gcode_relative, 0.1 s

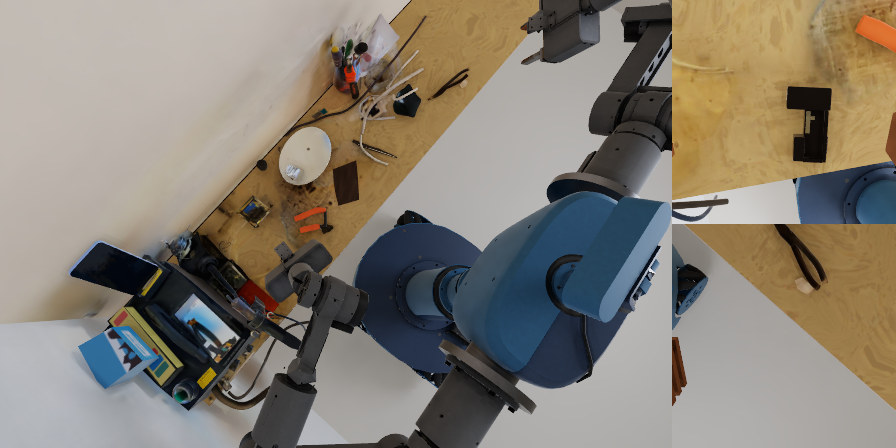R 267 -449 284, 31 5 -95, 60 -78 16, 68. L 400 219 139, 30 -8 -95, -24 -97 1, 68. Camera 269 234 1062, 11 -15 -98, -80 -60 0

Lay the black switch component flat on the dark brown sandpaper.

T2 G91 G1 X-0.5 Y-1.9 Z-8.3 A0.0 B-0.2 C-0.1 S68.0
